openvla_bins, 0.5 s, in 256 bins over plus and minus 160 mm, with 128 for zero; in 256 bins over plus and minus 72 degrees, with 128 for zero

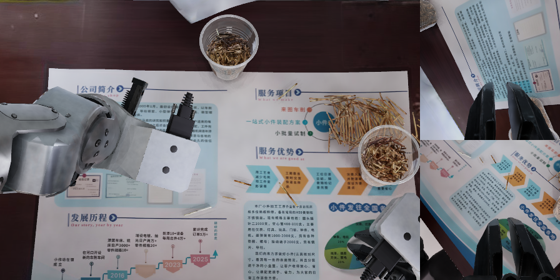R 148 102 654, -54 -18 83, 66 -69 28, 9. L -87 -6 674, 12 3 99, -38 93 1, 11. Camera 742, 0 -28 -96

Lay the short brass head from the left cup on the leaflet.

128 128 128 128 128 128 33 63 127 126 116 118 167 32
